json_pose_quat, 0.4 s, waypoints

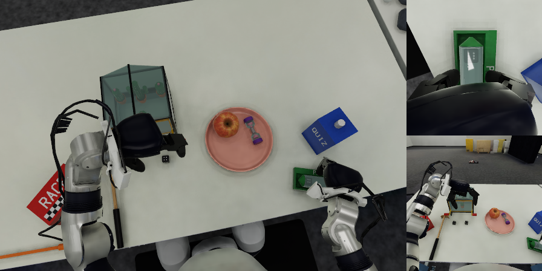R 218 -325 27, 7 15 -99, 95 -32 2, 38, tips -20 60 131, -21 104 125, -47 35 52. L 310 73 218, -33 -20 -92, 12 -98 17, 75, tips 23 39 134, 24 122 133, 49 36 55. Camera 181 6 755, 30 -5 -95, -18 -98 0
{"right": {"position": [0.218, -0.325, 0.027], "rotation": [0.039, -0.808, -0.584, -0.072], "gripper": 0.038, "thumb": [-0.020, 0.060, 0.131], "index": [-0.021, 0.104, 0.125], "middle": [-0.047, 0.035, 0.052]}, "left": {"position": [0.310, 0.073, 0.218], "rotation": [0.094, 0.979, 0.045, -0.174], "gripper": 0.075, "thumb": [0.023, 0.039, 0.134], "index": [0.024, 0.122, 0.133], "middle": [0.049, 0.036, 0.055]}}

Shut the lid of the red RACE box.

{"right": {"position": [0.216, -0.324, 0.025], "rotation": [0.045, -0.807, -0.584, -0.070], "gripper": 0.042, "thumb": [-0.020, 0.061, 0.131], "index": [-0.021, 0.102, 0.125]}, "left": {"position": [0.313, 0.059, 0.228], "rotation": [0.087, 0.981, 0.008, -0.174], "gripper": 0.080, "index": [0.023, 0.121, 0.133]}}
